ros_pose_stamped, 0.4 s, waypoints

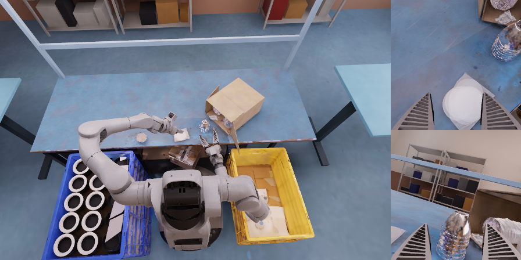R 510 -143 79, 97 24 7, 22 -94 28, 93. L 545 64 83, 41 -28 -87, -57 -82 0, 83. Camera -176 -38 1318, 50 -2 -87, -4 -100 0
right_pose: {position: {x: 0.5105, y: -0.1428, z: 0.0790}, orientation: {x: 0.660, y: 0.178, z: 0.730, w: 0.012}}
right_gripper: {position: 0.0926}
left_pose: {position: {x: 0.5446, y: 0.0643, z: 0.0826}, orientation: {x: 0.924, y: -0.287, z: 0.243, w: 0.075}}
left_gripper: {position: 0.0829}

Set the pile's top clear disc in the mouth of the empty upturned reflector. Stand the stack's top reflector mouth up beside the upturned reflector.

right_pose: {position: {x: 0.5113, y: -0.1484, z: 0.0682}, orientation: {x: 0.670, y: 0.070, z: 0.735, w: -0.078}}
right_gripper: {position: 0.0931}
left_pose: {position: {x: 0.5431, y: 0.0554, z: 0.0544}, orientation: {x: 0.924, y: -0.287, z: 0.242, w: 0.074}}
left_gripper: {position: 0.0844}
